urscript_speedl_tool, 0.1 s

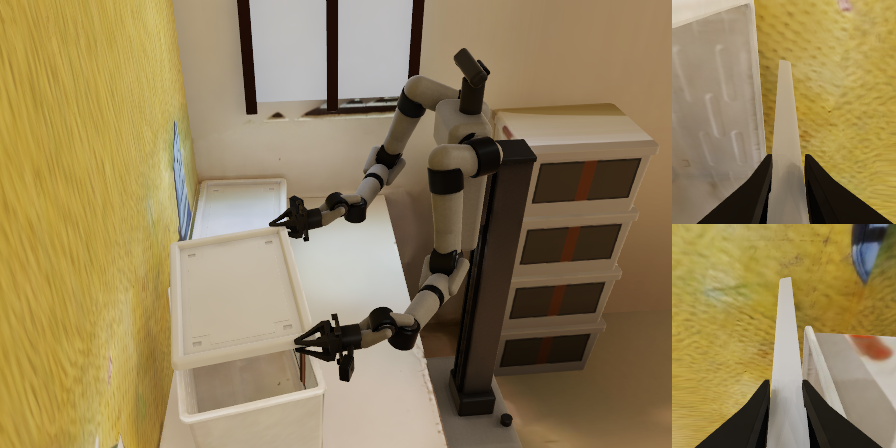R -173 1046 1511, -95 5 -30, 5 100 1, 20. L -79 1045 1055, -99 5 -15, -5 -100 -1, 20. Camera 1381, 0 56 83, 100 0 0

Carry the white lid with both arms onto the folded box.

speedl(in_tool([0.160, -0.033, -0.056, 0.00, 0.11, -0.02]), a=5) # right
rq_move(255) # right
speedl(in_tool([-0.162, 0.025, 0.010, -0.02, -0.05, 0.02]), a=5) # left
rq_move(255) # left
